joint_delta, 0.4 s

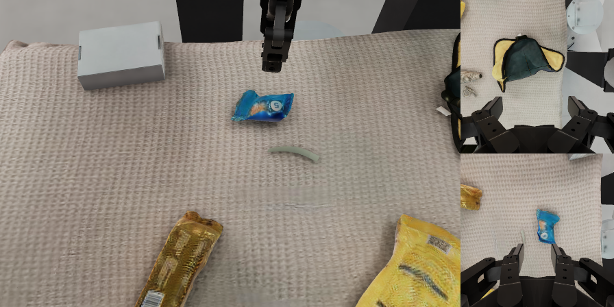R joints 2 -12 11 -150 3 139 62, 414 -157 183, 2 0 -100, -99 10 -2, 36. L joints 0 -41 -1 -153 -1 113 45, 331 241 309, 1 0 -100, -100 0 -1, 85. Camera 740 -206 549, -45 0 -89, 0 100 0

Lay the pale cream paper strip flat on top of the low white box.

R515722513587435621621499
